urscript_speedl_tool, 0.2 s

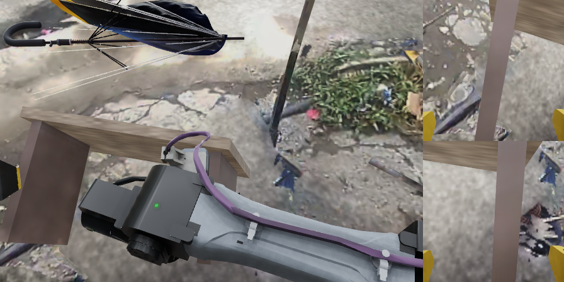R -30 509 207, 15 83 53, 99 -14 -6, 92. L -378 478 238, 21 83 52, 97 -26 1, 92. Camera 704, -1 83 55, 100 2 0

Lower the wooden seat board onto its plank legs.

speedl(in_tool([0.066, -0.011, -0.015, 0.32, -0.14, -0.53]), a=5) # right
rq_move(0) # right
speedl(in_tool([0.074, 0.033, -0.021, 0.23, -0.23, -0.60]), a=5) # left
rq_move(1) # left
